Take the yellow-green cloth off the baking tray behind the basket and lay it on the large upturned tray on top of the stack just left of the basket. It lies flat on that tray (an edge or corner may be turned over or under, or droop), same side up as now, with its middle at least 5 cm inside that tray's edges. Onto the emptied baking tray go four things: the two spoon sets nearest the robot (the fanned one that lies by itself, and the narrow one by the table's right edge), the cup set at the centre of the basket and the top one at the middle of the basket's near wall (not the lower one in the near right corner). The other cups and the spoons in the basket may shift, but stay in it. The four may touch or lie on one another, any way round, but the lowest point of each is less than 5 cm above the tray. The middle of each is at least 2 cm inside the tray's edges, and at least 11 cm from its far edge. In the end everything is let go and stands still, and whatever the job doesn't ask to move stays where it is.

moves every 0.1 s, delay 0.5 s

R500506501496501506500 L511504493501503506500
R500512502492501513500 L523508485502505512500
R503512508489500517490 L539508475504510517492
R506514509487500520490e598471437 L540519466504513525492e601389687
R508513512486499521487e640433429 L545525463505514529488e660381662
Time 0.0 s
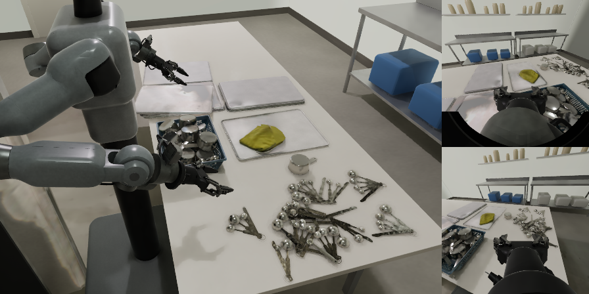C538 R505673427568559543553501415090e369606371 L467671584581559498498499400090e326630552

R499525511482497527492e668420446 L548528464507515532493e711353617
R497534514484497523489e649447474 L552529469509515532490e730347558
R498539518488498518492e625474495 L556531474511514532493e729364504
R499545521496498505488 L566532472512514524488e704403467
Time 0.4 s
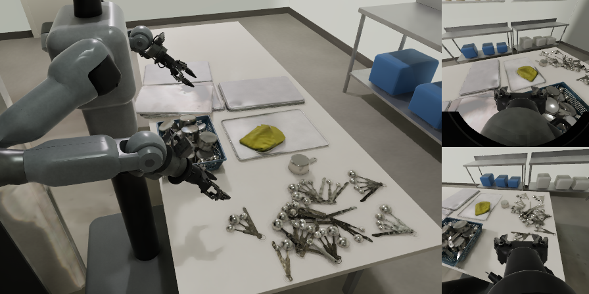C538 R504680426556576532547503412085e382606363 L477672579572569494493500400086e337616584

R502548515501500496492 L574533465510515515491e670444446
R493555510503501496488 L573533459506516508487e630479440
R494554509503502495492 L562530467503513503491
R494551508502502495489 L553530476502511503487
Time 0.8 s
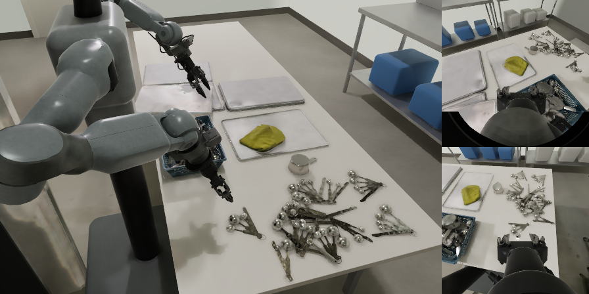C538 R506688428534593517543500410072e425588347 L491680565546587485476496403074e388581620

R494548509501501496493 L552530473502512503491e559515448
R494530506500500499495 L546539478502509502490e552521448
R493514503 L539548485503507501494
R498502501 L522550494502504501500
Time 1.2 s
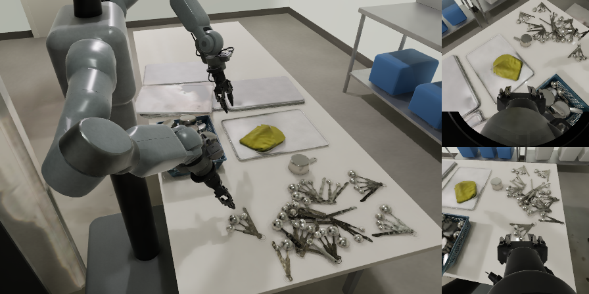C538 R509705433540590518541500409059e449587350 L515692551526596487457499410060e446560605

L514543496
L506524501
L502509500
L502500501
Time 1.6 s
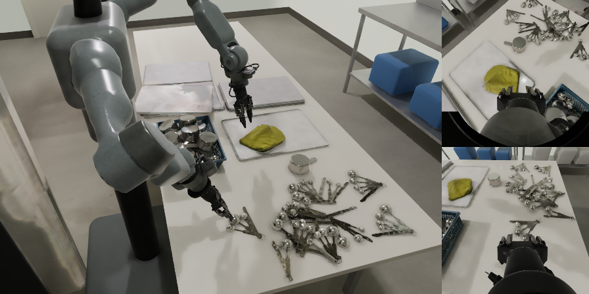C538 R508719436545587518539500408051e464591355 L533705539520597485443499418047e467567587

L502499500
hold
hold
hold
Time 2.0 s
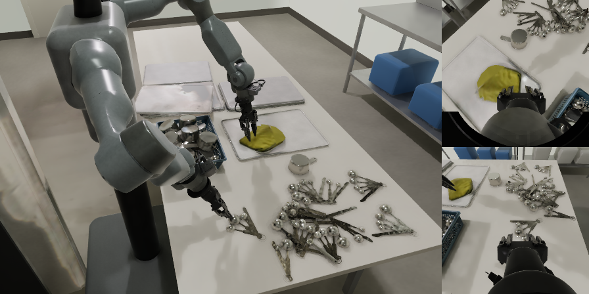C538 R508720436545588518539500408050e465591356 L537719538519597485442499419046e474579580

hold
R503509502 L503509499500499501500
R506518503 L505517498
R506523504 L504524497500498501500
R505524505501500500500 L505524497500497500500
R505521505 L506521497
R504519504 L505517498500498500500
R503510504500499500460 L503510499500498500460
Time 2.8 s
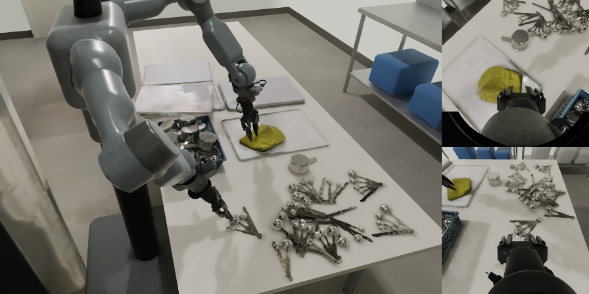C538 R508721436545587518538500408050e466591356 L539720538519597486442500419046e474579579

R501503504500499500460 L499505499500499500460
R500499502500500500460 L496504499500500501466
R500499501500500500461 L497503499500500501486
R500488500499500499461 L498502500500500501492
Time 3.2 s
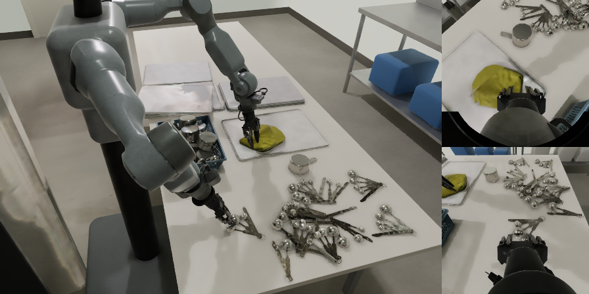C538 R511730437545587518537500407050e474596362 L541729537519597486444500417046e476587576

R500478500499500498461 L498502500500500501492
R502468501496500493490 L503485505500500500492
R503465500492500488490 L507469510
R499467505492499488490 L513452516
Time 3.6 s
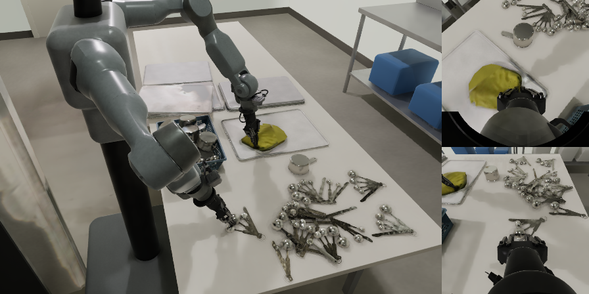C538 R512732438545587518538500407040e476597363 L542730537520597487445500417010e477589575

R496471507492499489490 L514447518
R496483506496499494490 L514444517
R495495508 L514444517
R499499502 L513450516
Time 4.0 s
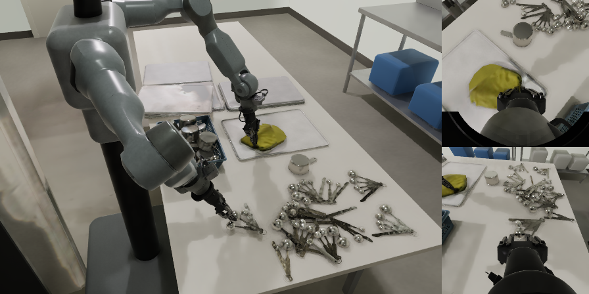C538 R512725436549586514537494407040e473595361 L541730537519597487445499417010e477589575

L512457515
L506476509e498481496
L503491504e500490494
hold
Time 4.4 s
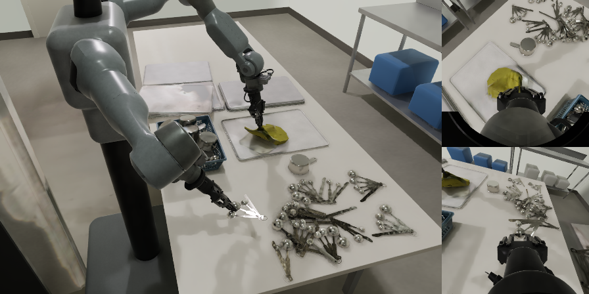C538 R512714437561579505536478409040e477597363 L547707544519597486445499417010e474573579

hold
hold
hold
hold
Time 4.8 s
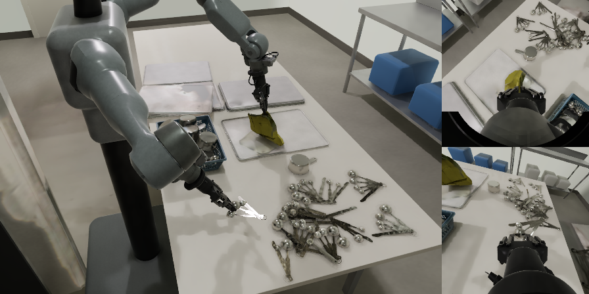C538 R512714437561579506536479409040e476597363 L551694548520597486445499417010e471564580

hold
R507496516500497500490 L492491512500502500492
R514492531500494500490 L485483524500505500492
R524488552501490499490 L477473542500507500492
R528489562501488499490 L471468548500509500492e471464518
R531492568501487499490 L468468553500509500492e468464517
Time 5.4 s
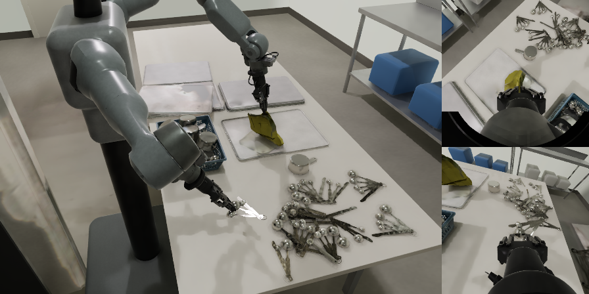C538 R512714437561579506536479409040e477597364 L551694548519597487445500417010e471562580

R531495569501486499490 L467470555501509500492
R531497569501486499490 L465477557501509500492
R531499568500487499490 L465481556500510500492
R531499569500487499490 L464487557500510501492
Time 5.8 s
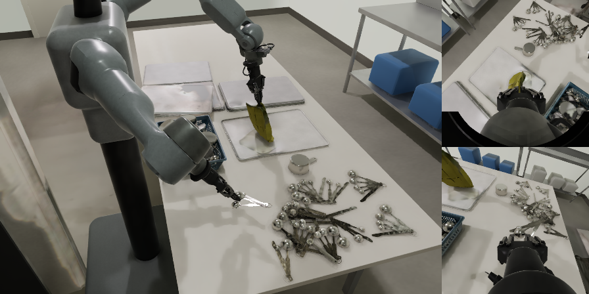C538 R516712449560580511545478413040e483598369 L544686559518597484438499422010e464556586

R530499569501486499490 L464491559500510500492
R531498568501486499490 L465495560500510500492e466506527
R531498566500487499490 L465497562500510500492e467510527
R531498568501487499490 L467497560500510499492
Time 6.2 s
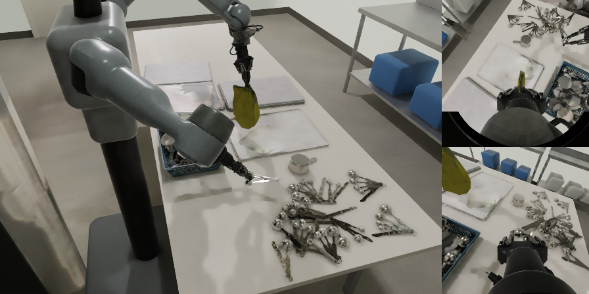C538 R526711471557580521558479422040e494599381 L532676577516597483428500431010e453545592

R530499569501487499490 L467496561501510499492
R530500567500487498490 L466497561501510499492
R530500568500486498490 L465498561500510500492
R527512565500489504490 L461500559500511500492e475519519
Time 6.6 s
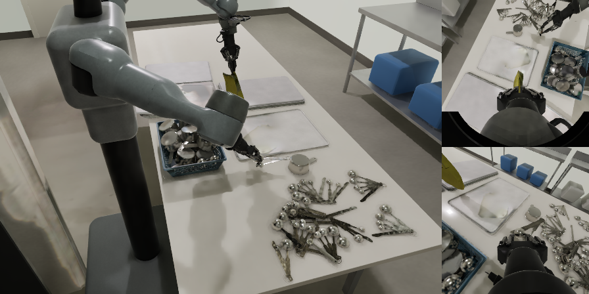C538 R537712496551580531572479434040e504600397 L517672600512597480417498444010e440543601

R527522560500492509490 L457503558501512500492e473521519
R519532543500496513490 L450509544500507499492
R511537527499499514490 L446513533501503499492
R505533513499501511490 L440521511
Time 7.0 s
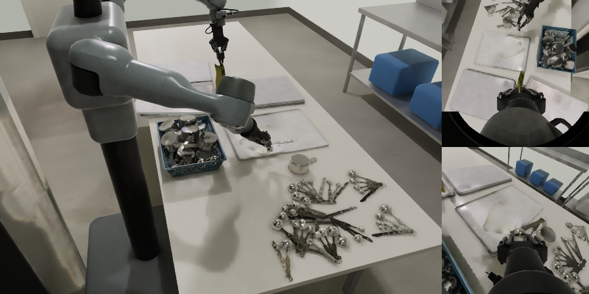C538 R549713524544580541585479451040e510601417 L501671625508597477408498461010e429548610

R503524507499501506490 L440526494
R499513503499501503514 L441532485e441516509
R499505502500500501511 L443536485e445521507
R499501503501500500510 L449541484
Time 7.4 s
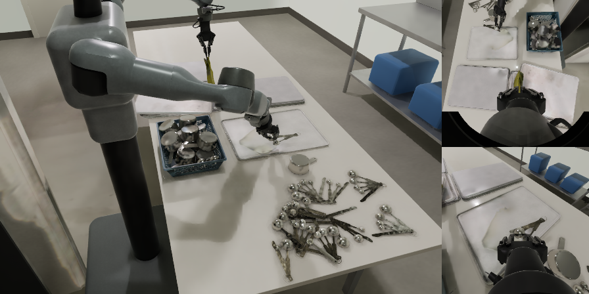C538 R557723542527585545592492460040e511605436 L482673645505597477403499474010e417554616

R500501502 L450542486
L448544487
L447544487
L448543487
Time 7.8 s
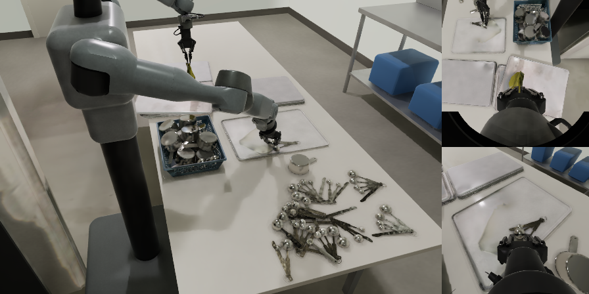C538 R558730544520588544591499460044e509610444 L457684646504597478403499475010e397557620

L448542488
L458535490
L466528492
L476521495
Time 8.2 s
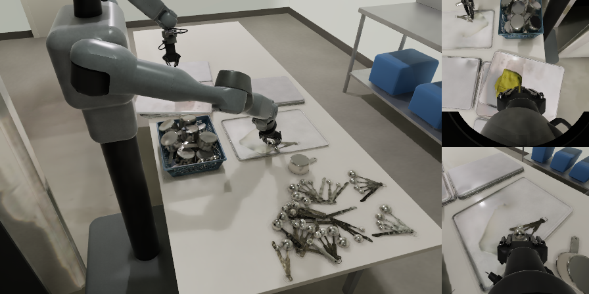C538 R558731544520587544592500460050e509611444 L438701642506597478403500475009e387562620

L478519497
L487512499500499500532
L494505500500499501532
L499501501500500500526
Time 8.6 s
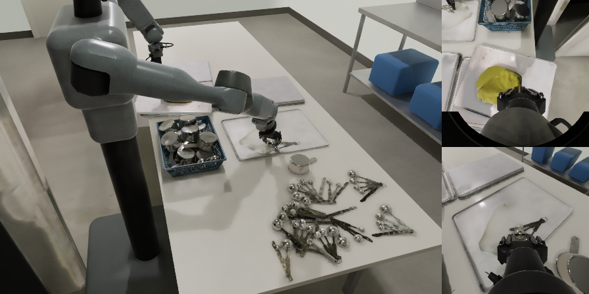C538 R558731545520587544591499460050e509611445 L420715638505597477403499475009e385566621

L500501501500500500508
hold
L498502500
L499501500
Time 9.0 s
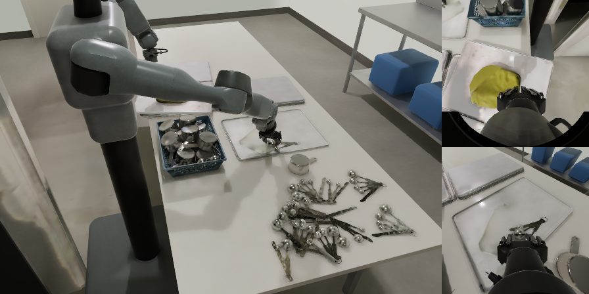C538 R558731545520587544591499460050e509611445 L413721636505597477403499474023e384569621

hold
hold
hold
R500483496500501500500 L502483497500499500500
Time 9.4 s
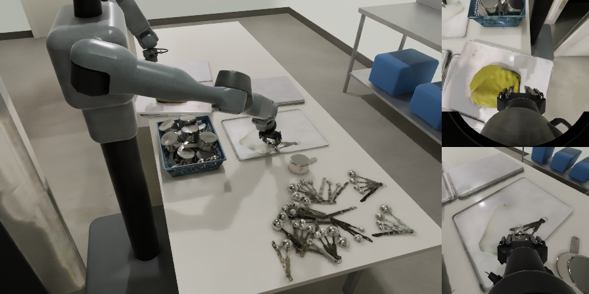C538 R558731545520587544591499460050e509611445 L413721636505597477403499474039e384569621

R500466492500503500500 L505466493500497500500
R502449478500505500500 L510448483500496500500
R503442466500506500500 L514442471499495500500
R502457447501509500500 L521451456498490500508
R501473435501511500500e498470440 L527463446498486499508
R497492425500511501500e493476441 L529480434496485499513
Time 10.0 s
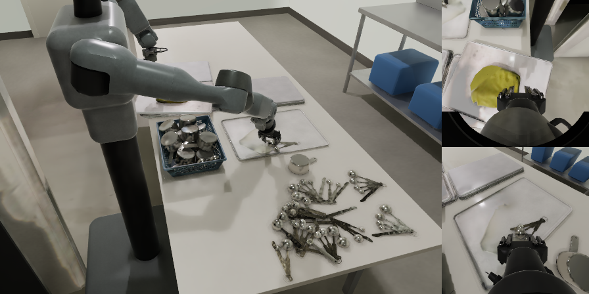C538 R557728544520588544591499459050e510608442 L414717636505597477404499473039e385564620

R499496424499510500500 L532490433497484499509
R498499424499511500500 L535497430497484499512
R497500424500511500500 L536497431497485499508
R496500425500511500500 L536498431497486499512
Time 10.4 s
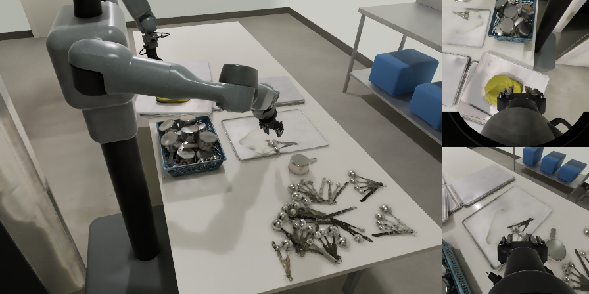C538 R557710530525587542586500449050e512597424 L421697625509597478408500460044e393543613

R498500423500511500500 L535498431497485499509
R497499425500511501500 L535497430497485499513
R497499425500511501500 L534498430496486499509
R497499426500511500500 L535497430496486498513
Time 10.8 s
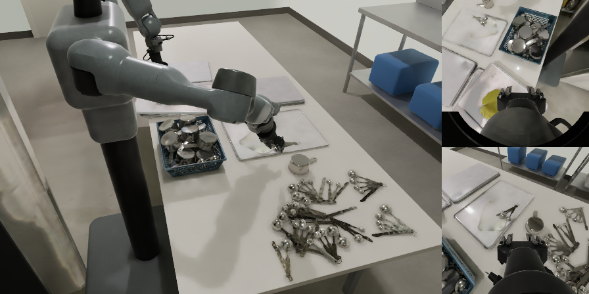C538 R556708506530587538579499439050e508591405 L432694605514597479419499441056e393537610

R496500425500511500500 L536497431497485498509
R496500425500511500500 L536500431496484498513
R496499425500512500500 L537505432497480499509e615511501
R496499426500512500500 L529522437498485500506e626512493
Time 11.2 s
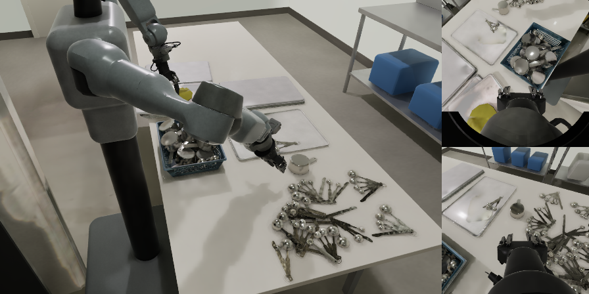C538 R554709475535588533568500427050e496589383 L448694577520596482437498422071e390549615

R495499427500511500500 L518536440497489501500e610530486
R495507428500511500500 L505528464498495502500e561526489
R496515429500512500500 L499511489
R496528448500510501500
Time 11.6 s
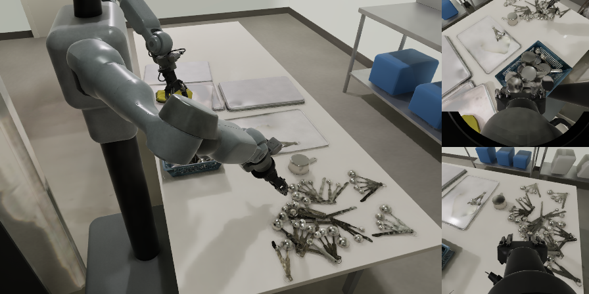C538 R553709451539588528559499419050e484587368 L460693558526595483452497412084e389570622

R495537467500507501500
R495527488
R495512497
R499501502
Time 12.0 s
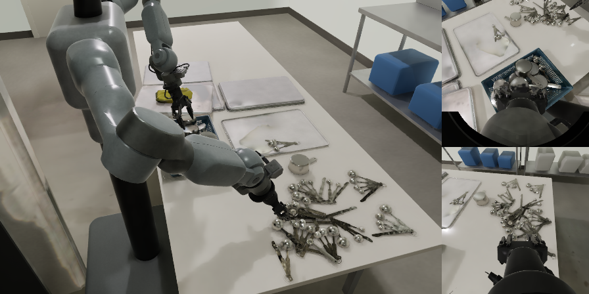C538 R553710421544587522545500411050e467587357 L468702540528595486467496406089e426576619

hold
hold
R502508503 L500511498
R504517504 L500523497499501501500
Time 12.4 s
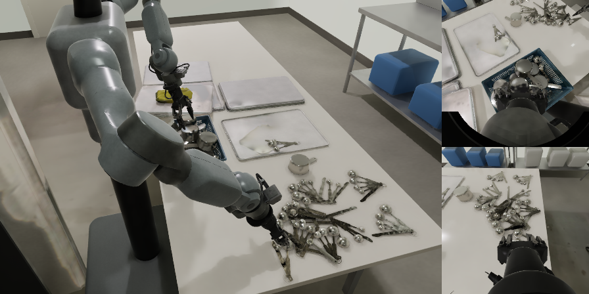C538 R552720409545587517537499407050e467588356 L469702541528595486467496406089e426576619

R504524505 L501527499
R502525505 L503524501
R502522504 L502514500500500500460
R502520504 L501505500500500500460
R500512502499499500460 L501501500500500500460
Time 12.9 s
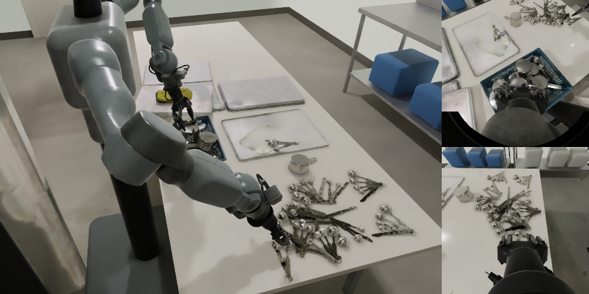C538 R553721410546587518537500407050e469588358 L468705540528595485466495406089e428578618

R498505501500499500460 L501501500500500500460
R498502500500499500460 L501488500500500500460
R498502499500500501460 L500476500
R498491498498500501460 L501466499
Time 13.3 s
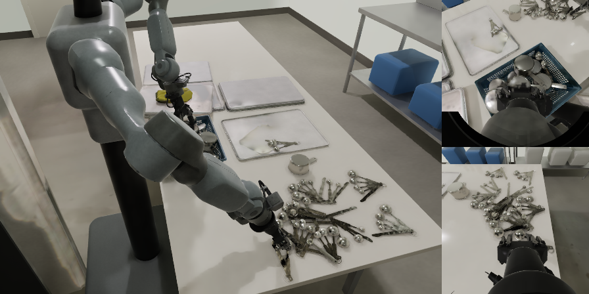C538 R555729412546587518537500407050e475591362 L469712540527595485466495406081e433582617

R498481498497500501490 L500465498500500500490
R501469500492500500490 L501461499502500502490
R503465500487500500490 L502458498503500503490
R506463506487499500490 L505471497
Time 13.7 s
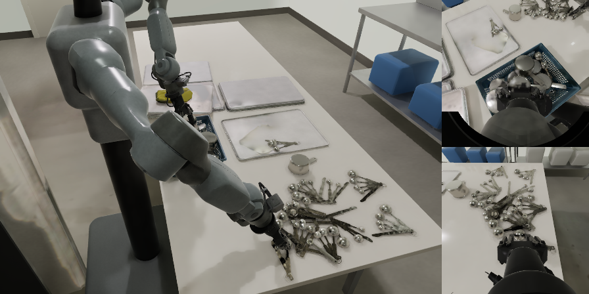C538 R555731412546587518538500407041e477592363 L469710540527595486466495406082e432580617

R506464506487500500490 L504489498
R505478506493500500490 L500499500
R504490510
R501498502
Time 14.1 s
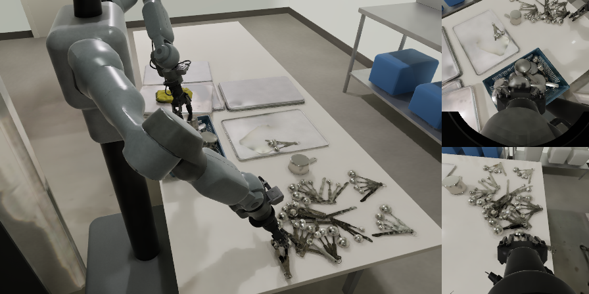C538 R553725410543590509538491408041e475589362 L468697540523597488467496406082e426573619

hold
hold
hold
hold
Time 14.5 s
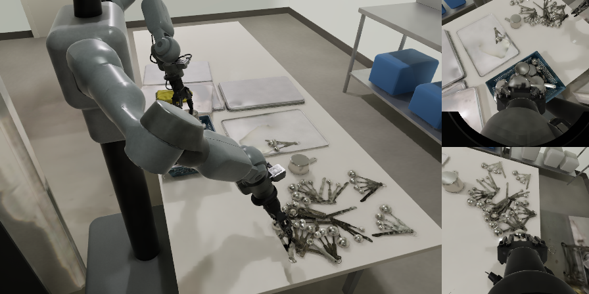C538 R554715411542591496538479410041e476587362 L469692540523597489467497406082e425570618

hold
R498495516500497500490 L512499507500501501490
R496491532500494500490 L525499515
R494487554500490499490 L547499528502500499490
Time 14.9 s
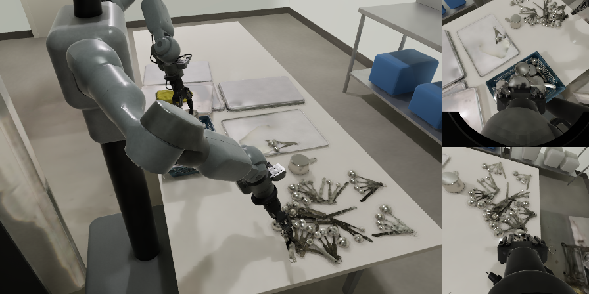C538 R554715411542591496538479410041e476586362 L469692540523597489467497406082e425569618

R493487565500488499490 L555500533502501499490e518479489
R490492572501487500490 L562499537502501499490e524475485
R490495572501488500490 L562499540503501500490
R489499572500488500490e537498539 L561499540
R489501573500488500490e538499544 L562499538502500499490
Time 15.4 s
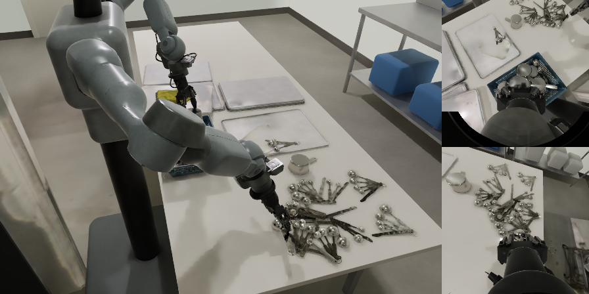C538 R553713419542591498542478412041e478586364 L474692543521597488465496406082e425568618

R489502572500487500490 L560500538502501500490e534486477
R490502572500487500490 L561499538e538485472
R490502571500488499490 L562498541503501499490
R490501572500488499490 L562500542
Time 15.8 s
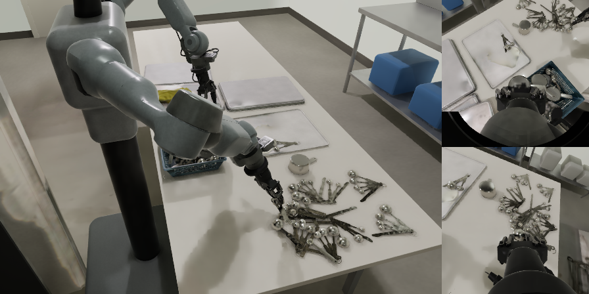C538 R549710444542591505555479419041e488586373 L496692555520597488462496407082e434561613

R488502572500488500490 L559508539502501501490e540511471
R489501572500489500490 L560512538503501500490e545516465
R489501572500489500490e518501559 L555525536503501499490
R489501573500488499490e514500561 L547537533
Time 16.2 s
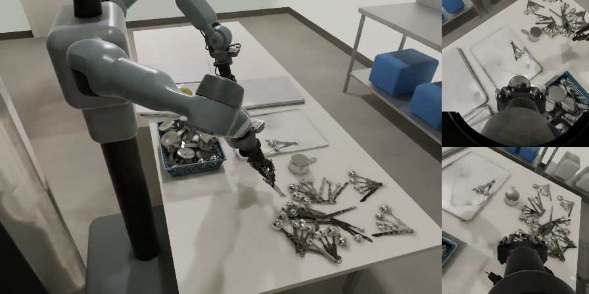C538 R545711470541591512567479429041e501587390 L518691568519598488460497408082e446558604

R490501572500488499490 L532551524
R488502572500488500490 L524557517
R487503572500488500490 L514550510e516551479
R488504572501488499490e499504559 L511540507e512543480
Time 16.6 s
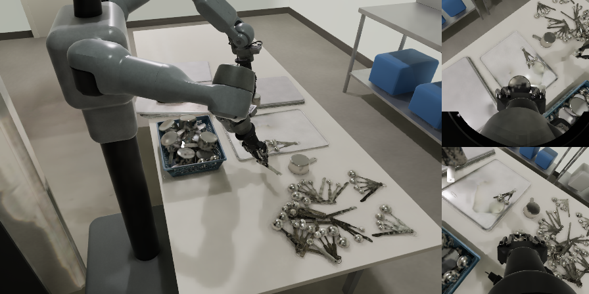C538 R542711493539591517576479439041e509589406 L538694579517598489458497409082e459561595

R488515569505490502490e496513548 L509526506
R489526563509492506490 L506519504
R493537540511497508490 L504509501501500500514
R497540524511500509490 L504503499500500500509
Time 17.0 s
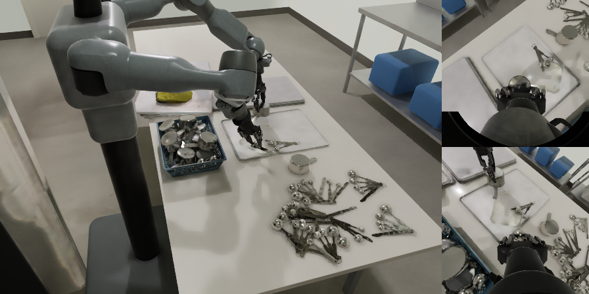C538 R537712523535591523585479453041e513591430 L551715589517598490458498409082e470584586

R498534508508501507490 L503499499500500499508
R501526501505501504490e495527493
R499514500502500502514e496519493 L500501498
R501506498500501501510 L502500499
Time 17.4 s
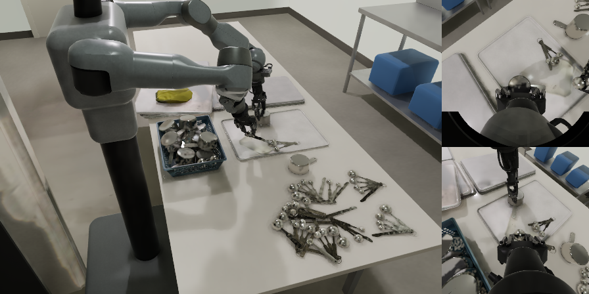C538 R533718548527590535592488462041e512597446 L553726590517598491458499409082e473595581

R501500501500500500509 L501500500
L500501498
L499501499
L499501499
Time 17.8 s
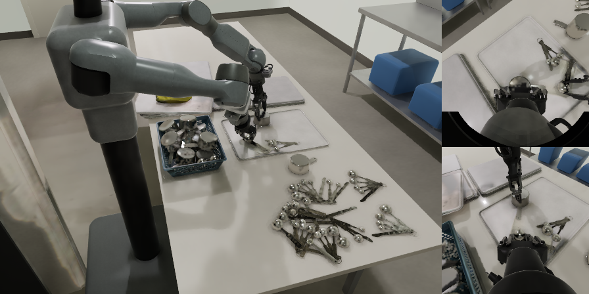C538 R532730552519587545593499462041e510607446 L554726590518598491458499409089e473596580

hold
hold
hold
hold
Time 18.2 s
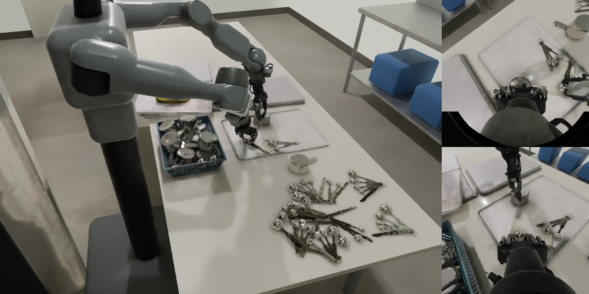C538 R532730552519588545592500462049e509609445 L554725590518598491458499409089e473596580

R498483498 L497484498
R497465496 L493468496501499500500
R500446485501502500500 L487448492501498501500
R503439472501504499500 L479440485501498501500
R505451451501510499500 L466445476502498502500
R507466438502515499500 L456453470502498502500
R506480428502517500500 L445470462503497503500e481443500
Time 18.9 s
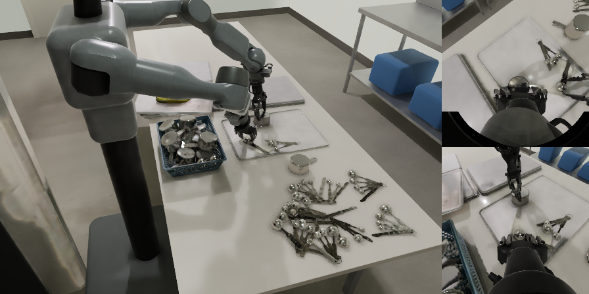C538 R531727551518588544593500462049e510606443 L553723590518598491458500409089e472591582

R506483426501517500500 L441480461504495504500e486450491
R506484425501517500500 L436493461505496504500
R505485426501516500500 L436498462504496503500
R505486425501517500500 L434501461504496504500e496477488
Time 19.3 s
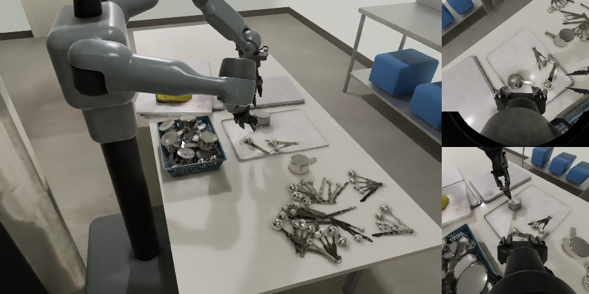C538 R531709542522587544590499456049e513596430 L547703587518598496462503408089e467569588

R506486425501517500500 L437500461504496504500e500480484
R504488436500514500500 L438500462504497503500
R504490447500512500500 L438500463504497503500
R502494471501507500500 L437500461504497504500
